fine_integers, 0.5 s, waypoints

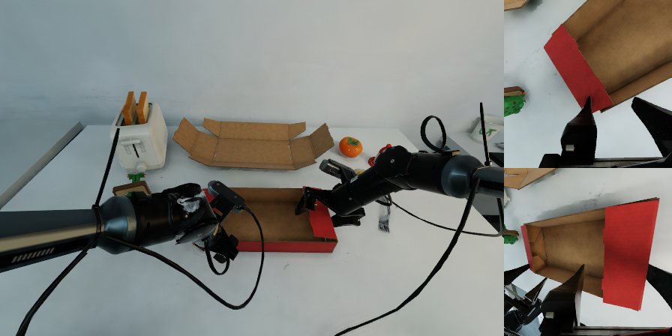R 318 -141 73, 16 41 -90, -4 -90 -43, 99. L 261 109 65, 34 1 -94, -56 -80 -21, 69. Camera 15 32 512, 73 -2 -68, -1 -100 2
31767,-14095,7275,-26968,1028,-2099,9890,26138,10939,6534,-28349,9306,-4946,6926

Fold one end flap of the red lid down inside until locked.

33775,-15731,9436,-21880,1477,-2404,7870,25959,11124,6231,-28247,9347,-4677,6892
